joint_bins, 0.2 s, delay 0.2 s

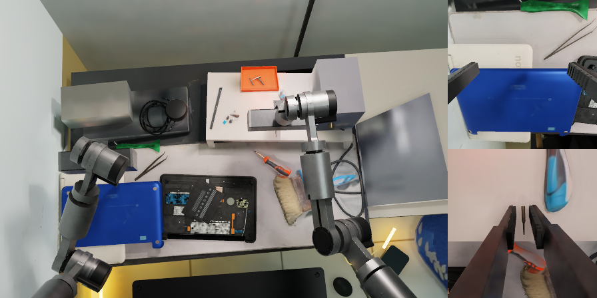R joints 151 -115 -69 -46 -33 93 6, 538 -152 84, 18 -2 -98, -4 -100 1, 14. L joints -118 -100 119 -102 0 127 -30, 444 280 127, 11 5 -99, 0 -100 -5, 92. Camera 159 8 1310, 26 -1 -97, -7 -100 0

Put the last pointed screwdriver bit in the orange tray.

128 128 128 128 128 128 128 39 128 128 128 128 128 128 128 255
